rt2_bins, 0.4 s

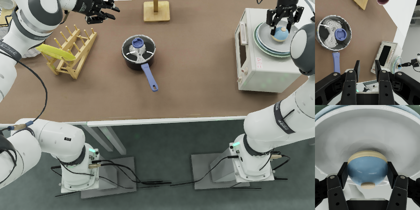R 406 -514 250, -52 -4 -86, 10 -100 -1, 64. L 420 167 381, 31 -66 -69, 29 -62 73, 32. Camera -234 23 988, 41 0 -91, -4 -100 -2

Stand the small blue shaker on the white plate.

0 128 128 128 128 128 127 14 128 128 128 128 128 128 163
